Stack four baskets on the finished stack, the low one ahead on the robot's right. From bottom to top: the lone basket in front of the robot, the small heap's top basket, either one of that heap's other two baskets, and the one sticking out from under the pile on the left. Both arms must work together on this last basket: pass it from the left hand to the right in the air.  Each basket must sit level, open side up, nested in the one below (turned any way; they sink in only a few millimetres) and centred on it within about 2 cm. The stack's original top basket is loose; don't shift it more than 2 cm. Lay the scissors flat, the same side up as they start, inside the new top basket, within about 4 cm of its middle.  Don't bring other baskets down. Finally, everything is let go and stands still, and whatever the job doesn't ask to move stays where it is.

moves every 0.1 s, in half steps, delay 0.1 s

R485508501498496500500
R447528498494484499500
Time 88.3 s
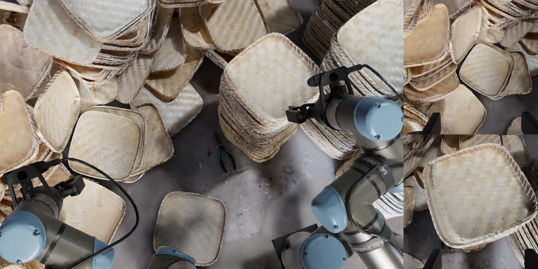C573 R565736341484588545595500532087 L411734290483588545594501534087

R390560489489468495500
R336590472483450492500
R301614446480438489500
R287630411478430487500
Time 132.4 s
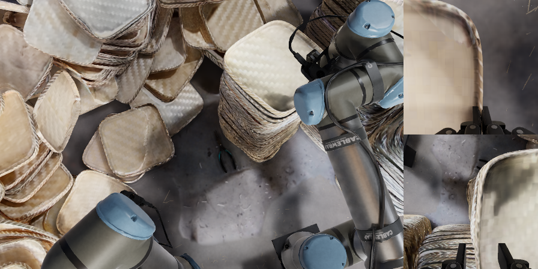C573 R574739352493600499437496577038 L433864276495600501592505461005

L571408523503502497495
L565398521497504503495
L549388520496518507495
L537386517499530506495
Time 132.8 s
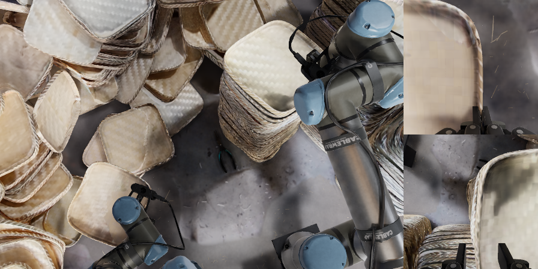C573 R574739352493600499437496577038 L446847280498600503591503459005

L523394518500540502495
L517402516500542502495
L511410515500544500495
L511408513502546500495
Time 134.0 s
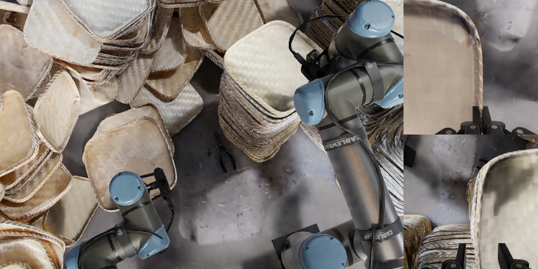C573 R574739352493600499437496577038 L454794288499600504533504406005

L513410513500544500495
L511408513500544500495
L511408515500544500495
L513410513500544500495
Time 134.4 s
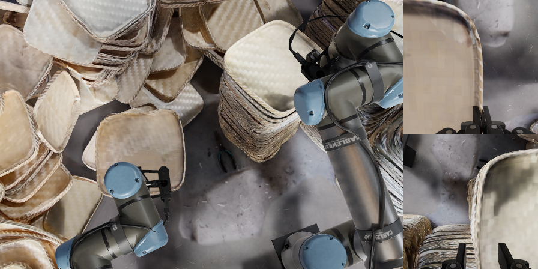C573 R574739352493600499437496577038 L457776291500600504502504400005

L513410513500544500495
L513408513500544500495
L513410515500544500495
L513410515500544500495
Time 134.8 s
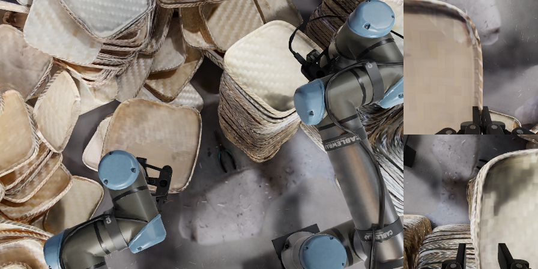C573 R574739352493600499437496577038 L459759293501600504475504403005

L513410515500544500495
L513410513500544498495
L511420513500540498495
L510428511500536500495
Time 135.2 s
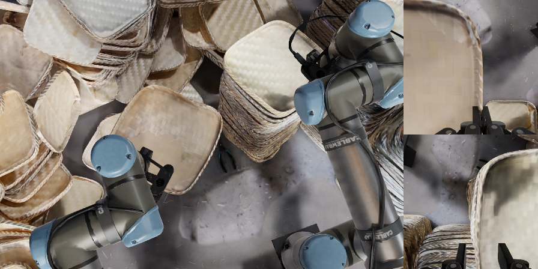C573 R574739352493600499437496577038 L461744295502600504452505412005

L506458508500520500495
L503482503500508500495
hold
hold
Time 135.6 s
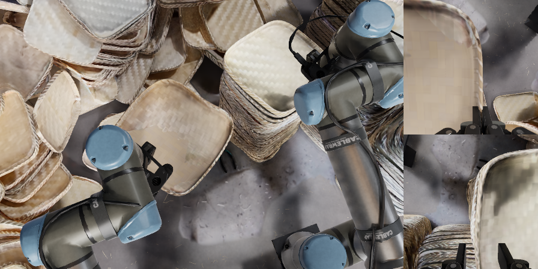C573 R574739352493600499436496577038 L462737297503600504442505419005

hold
R498498501
R489494504498504500500
R476488507498510500500
R460480511498514500500
R448474513498518500500
R437468514498522500500
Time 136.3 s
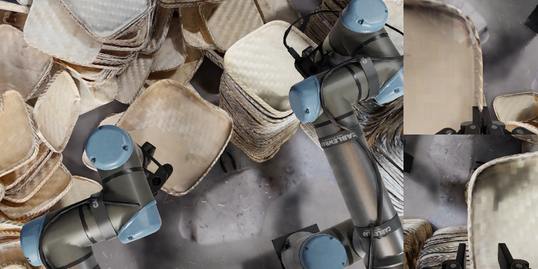C573 R568735354493600498443498582038 L462737297503600504442505419005

R427466512496526499500
R420462510496530501500
R410460508496532501500
R405458504496534499500
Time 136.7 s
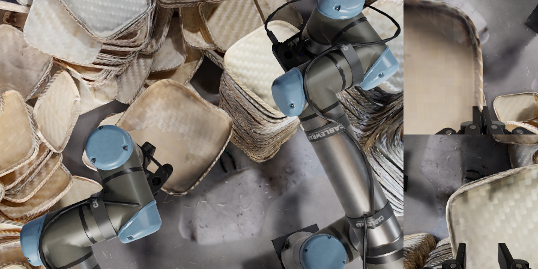C573 R554729356493600497459499591038 L462737297503600504442505419005

R398456499495536497500
R395456494495538497500
R394458490495538497500
R394460486497538497500
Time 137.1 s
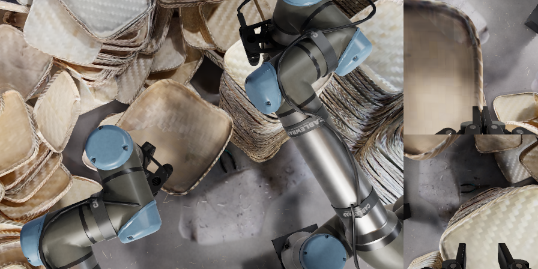C573 R535720355494600496481503598038 L462737297503600504442505419005

R396462480495536497500
R397464474495536497500
R402466469495534497500
R409470467497534497500
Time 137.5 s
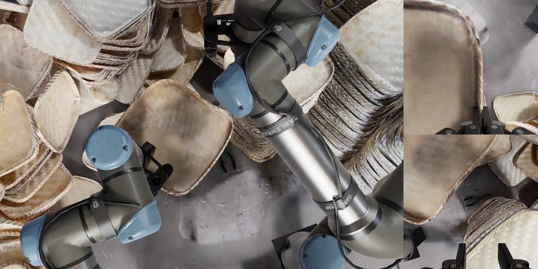C573 R516714350495600494504506600038 L462737297503600504442505419005

R416472466497532497500
R424476466497530495500
R433478468497526495500
R443484470499522496500
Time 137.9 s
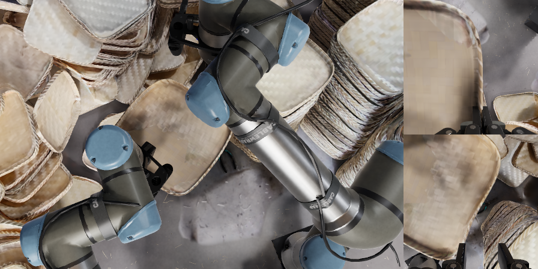C573 R504709345496600493521507597038 L462737297503600504442505419005

R454488475499518498500
R466492480499512498500
R480496489498508500500
R491498496
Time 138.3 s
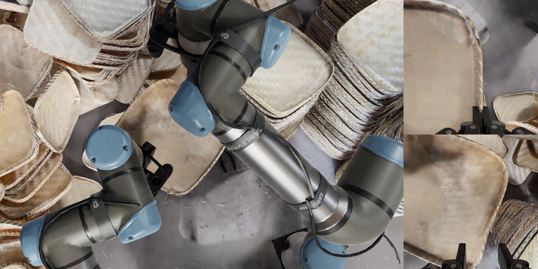C573 R496707340497600493532508595038 L462737297503600504442505419005

hold
hold
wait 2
R499512504500504500500
R497544512500514498500
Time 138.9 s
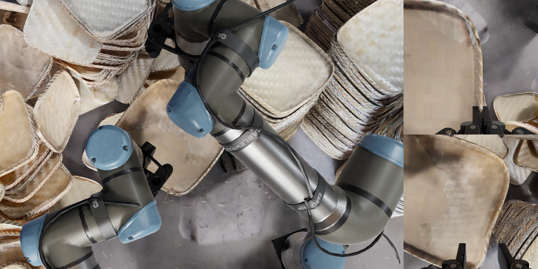C573 R495707340497600493533508594038 L462737297503600504442505419005

R499586522500526498500
R506618526502536499500
R515632522502540499500
R520622513500536498500
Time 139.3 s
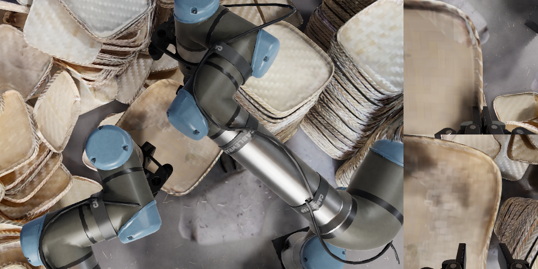C573 R495723344497600494548507587038 L462737297503600504442505419005

R517586508500524498500
R510540502500510500500
R504508501
hold
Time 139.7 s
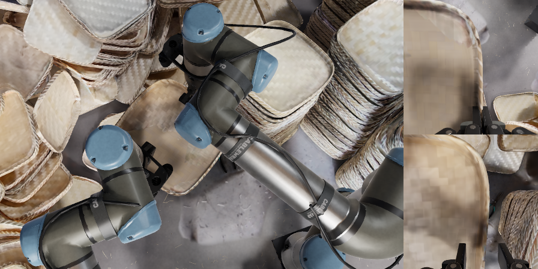C573 R497737345497600494560507580038 L462737297503600504442505419005

hold
hold
R502498500500500500462
R502498500500500500462
R500498500500500500462
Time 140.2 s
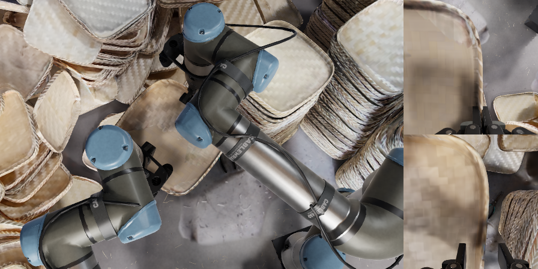C573 R498737345497600494560507580030 L462737297503600504442505419005

R500500500500500500478
R498500500500500500492
R498500500500500500492
R498500500500500500492 L502500500500500500540
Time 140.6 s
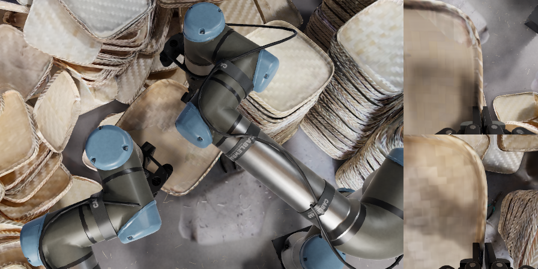C573 R498737345497600494560506580008 L462737297503600504442505419005

L502500500500500500540
L500500500500500500540
L500498500500502500540
L499472498500498500538
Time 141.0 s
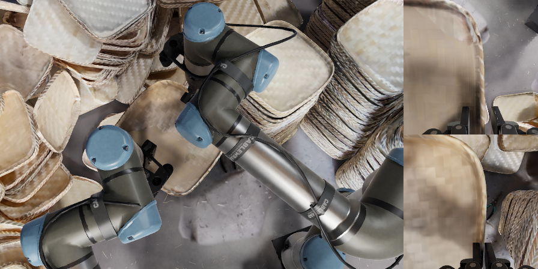C573 R498737345497600494560507580008 L462737297503600504442505419039

L499446498500494500526
L489432487500478500514
L483438477500466500500
L480446473500462500500
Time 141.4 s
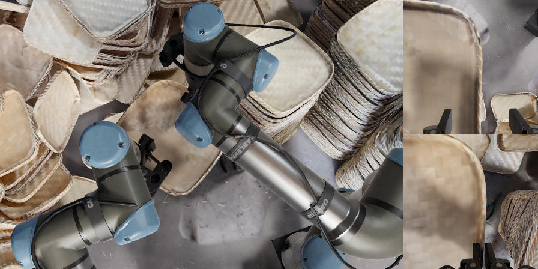C573 R498737345497600494560507580008 L461728295503600504448505415065

L483452476500466500500
L489472485500480500500
L494488492500490500500
hold
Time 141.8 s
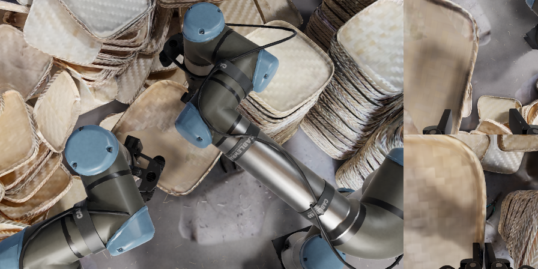C573 R498737345497600494560506580008 L459721292502600505465505407065

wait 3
R510500511
R533500543500504500492
R571500584498508500492
R613500623498514500492
R651502644498516500492
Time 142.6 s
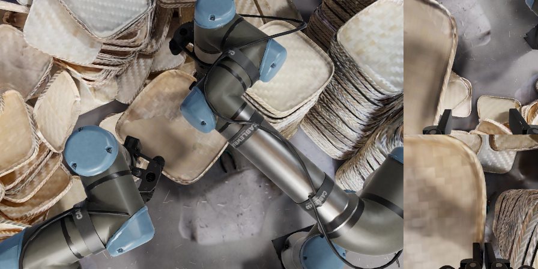C573 R508737358497600494563507577008 L458721291502600505465505406065

R685504650498518501492
R711506644496518501492
R725508626496516501492
R722510603498516501492
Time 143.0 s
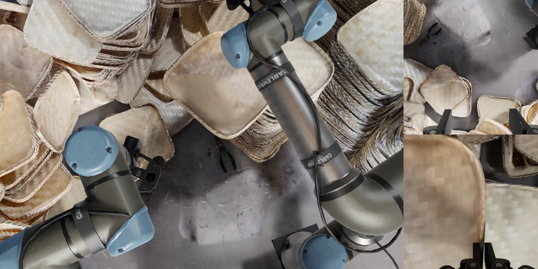C573 R545738384495600492571509570008 L458721291502600505465505406065

R704510576498514501492
R665510551498512501492
R607506527498506501492
R547504509
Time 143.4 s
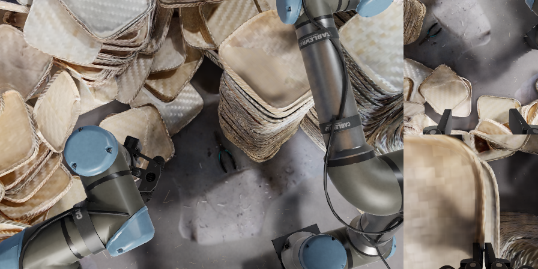C573 R576739395494599492576510564008 L458721291502600505465505406065

R512500501
R502500500
hold
hold
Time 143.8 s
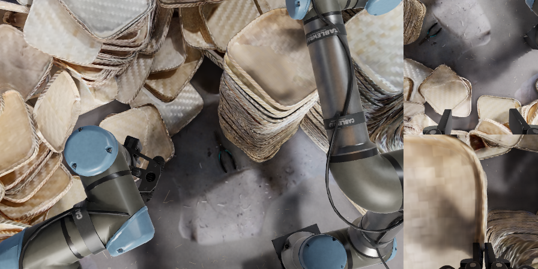C573 R577739396494599492576510564008 L458721291502600505465505406065

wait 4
R500518500
R498550500
R499562498500500498492
R499536498
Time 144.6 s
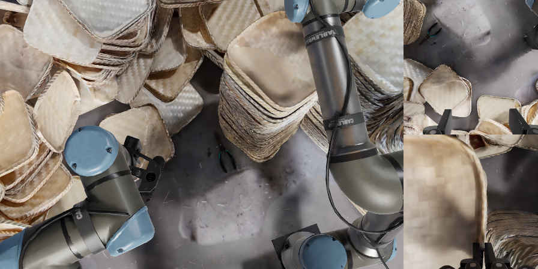C573 R578745396494599491576511564008 L458721291502600505465505406065

R500508500
hold
hold
hold
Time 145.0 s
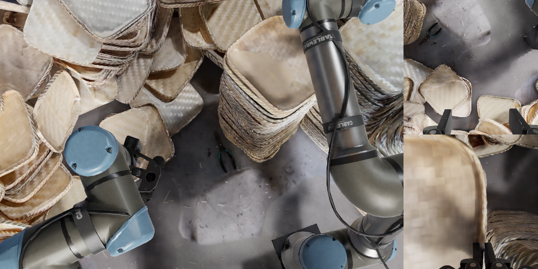C573 R578748396494599491576510564008 L458721291502600505465505406065

R498498500500500500530
R498498500500500500530
R498498500500500500530
R500500500500500500520
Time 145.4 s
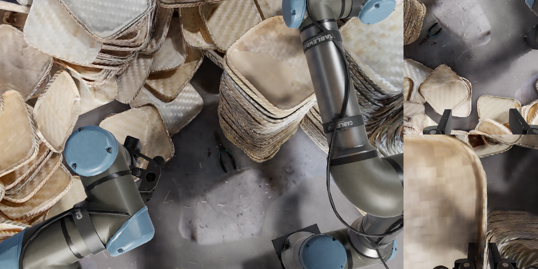C573 R578748396494599491576510564030 L458721291502600505465505406065

R502472499500500500508
R504444499
R538420488
R571420477
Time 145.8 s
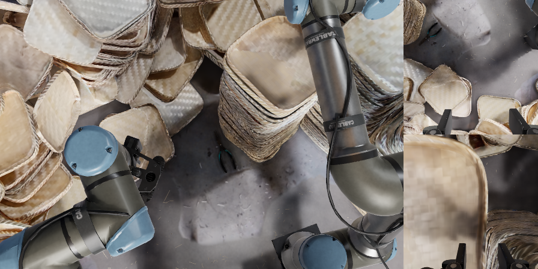C573 R579739395494599491576510564038 L458721291502600505465505406065

R596420469
R596418469
R596422469
R596422469
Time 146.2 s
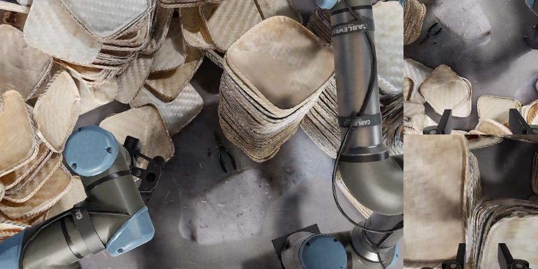C573 R596724389494599492576510564038 L458721291502600505465505406065

R589430471
R580438475
R546466486
R520486494
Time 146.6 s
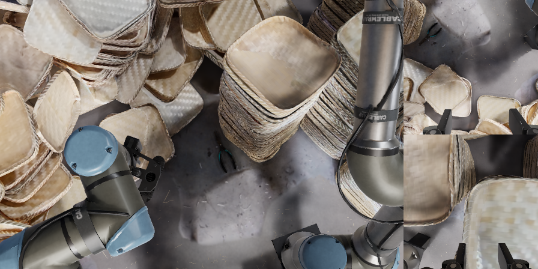C573 R609713385494599492576510564038 L458721291502600505465505406065

hold
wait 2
L499502504
L498510516500502502500
L496524534501506502500
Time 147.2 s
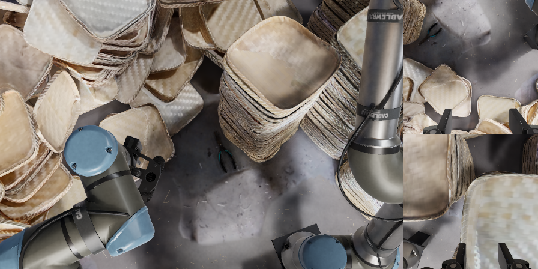C573 R610713385494599491576510564038 L458721292502600505465505406065

L494540552501510502500
L494554568501512502500
L497566583503512505500
L503582595503516507500
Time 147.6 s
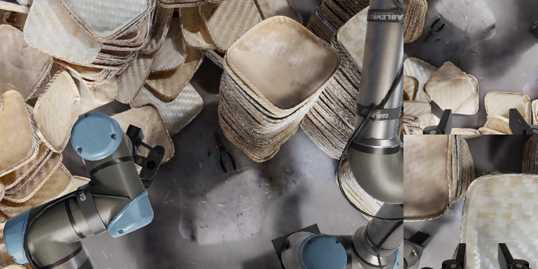C573 R610713385494599491576510564038 L457730304500600506459506409065

L509596603504518507500
L518610607503520507500
L527622607504520507500
L539634606504522509500
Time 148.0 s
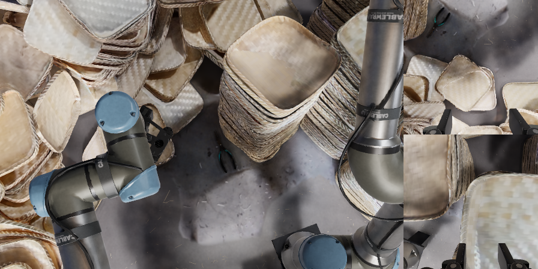C573 R610713385494599491576510564038 L460748323496599509448506415065

L551644600506524510500
L563652593506524508500
L570658578506524508500
L580664564506524508500
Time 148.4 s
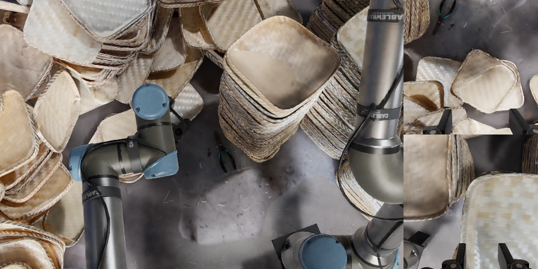C573 R610713385494599491576510564038 L470775341493599515436507424065

L588668547506526510500
L593666532506526508500
L595660516506526508500
L595656499506524508500
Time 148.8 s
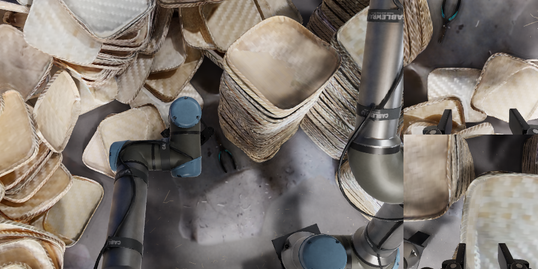C573 R610713385494599491576510564038 L484801348491597520425507434065

L592650482508524508500
L587640469508524508500
L582628457507522506500
L575616450507520506500
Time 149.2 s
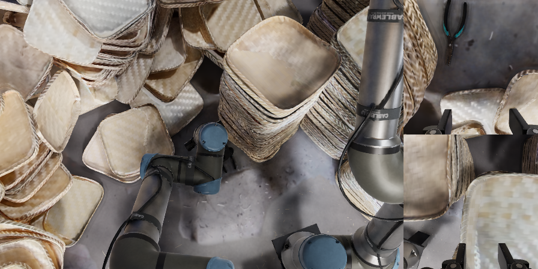C573 R610713385494599491576510564038 L500827345489596527416506446065

L568604444507520506500
L559592442507518506500
L549580441505516503500
L542568444503514503500
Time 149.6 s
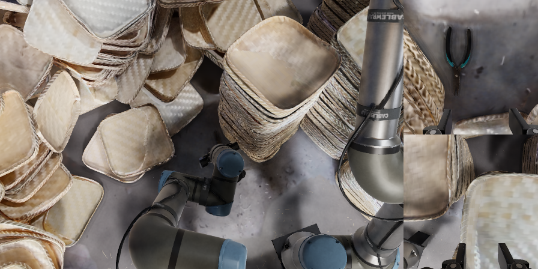C573 R610713385494599491576510564038 L512845335490594533410506457065

L534554450503512503500
L526540459503510503500
L516530467501508502500
L509520478
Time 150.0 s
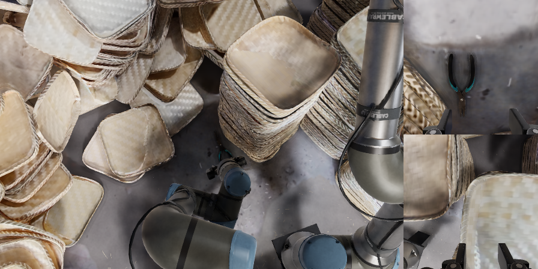C573 R610713385494599491576510564038 L518854327491593536407506463065

L505510489
L503504495
L501504496
L501504496
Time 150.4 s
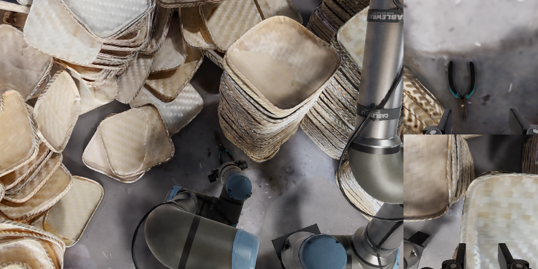C573 R610713385494599491576510564038 L519856325491593536407505465065

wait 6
L504512509
L511548531502500500500
L520592556
L522626563504500501500
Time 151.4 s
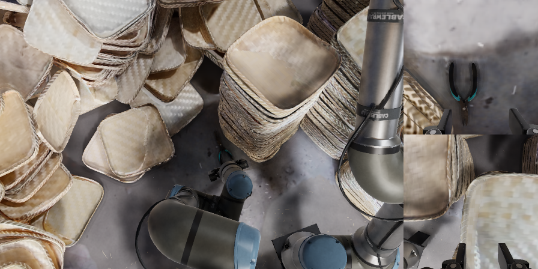C573 R610713385494599491576510564038 L520861328491593537406505465065

L520628554
L515596534
L507546516
L501512504
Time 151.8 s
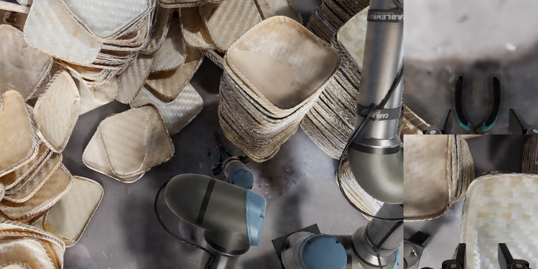C573 R610713385494599491576510564038 L523881337491592538406505465065

L500500502
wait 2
L501506504
L501514506
L501512506
L499506504
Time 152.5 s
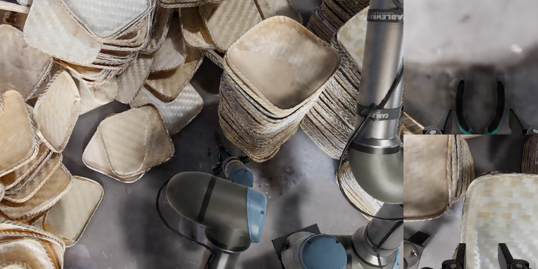C573 R610713385494599491576510564038 L524884338491592538406505465065

L500500502500500500460
L500500502500500500460
L500498500500500500460
L500498500500500500475
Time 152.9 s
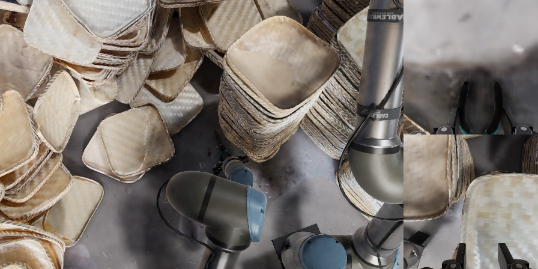C573 R610713385494599491576510564038 L524884338491592538406505465046

L500498500500500500479
L500498500500500500479
L496472489500500500479
L492446480
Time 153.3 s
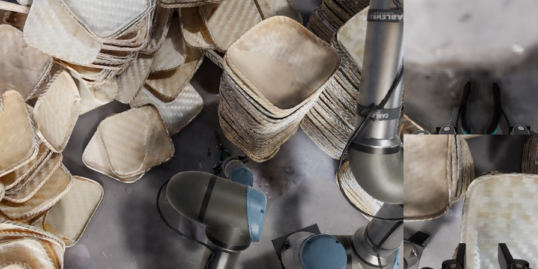C573 R610713385494599491576510564038 L523883337491592538406505465046

L488410464
L485394458
L484380455
L485380459
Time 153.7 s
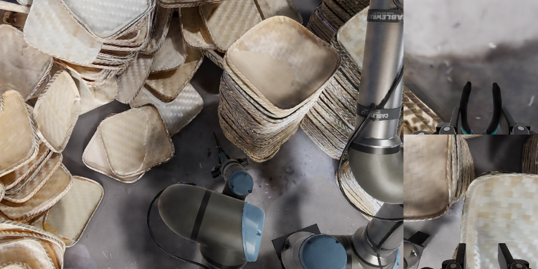C573 R610713385494599491576510564038 L521868331491592538406505465046

L489378469
L491374475500502498490
L495372486
L497370495500504500490
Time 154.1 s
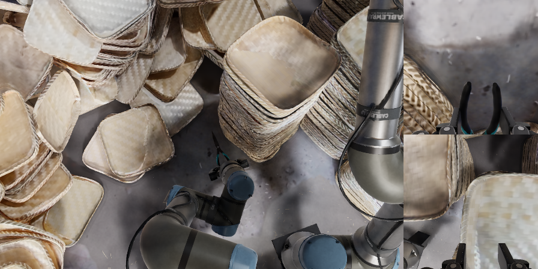C573 R610713385494599491576510564038 L519845325491592538406505466046

L500372502500504500490
L499370506500506500490
L499370504
L499370506498504500490
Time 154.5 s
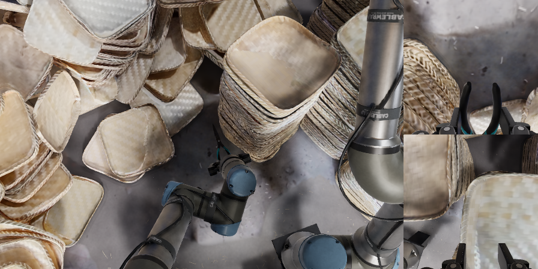C573 R610713385494599491576510564038 L518819325492592537405505469046

L501370504
L501368506499504498490
L501370504
L499370506500504498490
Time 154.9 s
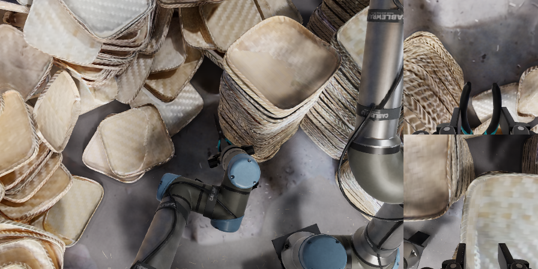C573 R610713385494599491576510564038 L518795326494593536405505470046

L499370504500504500490
L499368504500506500490
L501370504
L499372504498504500490
